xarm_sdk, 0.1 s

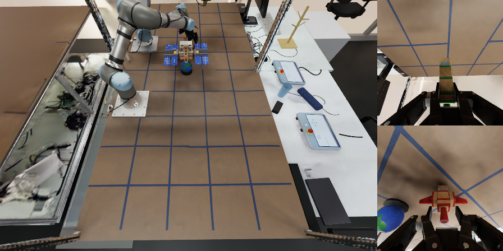R 483 195 90, 35 -35 -87, 71 71 0, 57. L 591 630 294, 2 71 -71, -100 3 0, 32. Camera 434 -1131 991, -1 49 -87, 100 -1 -1
right.set_servo_cartesian([482.7, 194.8, 90.1, -179.9, 29.7, 135.1])
right.set_gripper_position(555)
left.set_servo_cartesian([590.8, 629.5, 294.1, 179.9, 45.1, -91.8])
left.set_gripper_position(307)

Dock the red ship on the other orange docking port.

right.set_servo_cartesian([484.1, 194.3, 86.9, -179.8, 29.8, 135.1])
right.set_gripper_position(560)
left.set_servo_cartesian([590.7, 629.5, 293.9, 179.9, 45.1, -91.8])
left.set_gripper_position(0)
